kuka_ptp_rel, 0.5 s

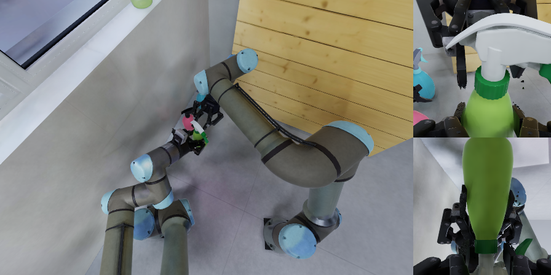R joints -53 -120 -63 -141 148 -147, 380 102 359, -85 42 -32, -44 -90 0, 43. L joints -71 -46 -150 -33 48 -143, 375 103 289, 69 -48 -55, -57 -82 0, 56. Camera 59 15 965, 41 7 -91, 9 -99 -4

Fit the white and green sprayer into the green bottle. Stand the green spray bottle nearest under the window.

R: PTP_REL {A1 -1.02, A2 -1.54, A3 3.14, A4 -2.57, A5 -0.81, A6 -1.12}
R: GRIP(43.2)
L: GRIP(16.7)
